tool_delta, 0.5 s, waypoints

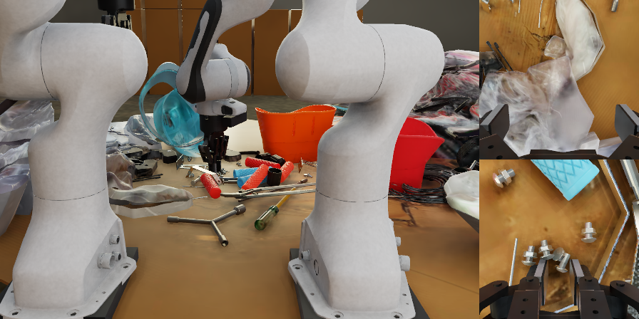R -67 388 1216, 2 100 1, -44 1 -90, 20. L -257 86 1013, -1 100 2, -3 2 -100, 85. Camera 408, 0 29 96, 100 0 0

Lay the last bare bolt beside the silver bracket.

R499502500498499502500
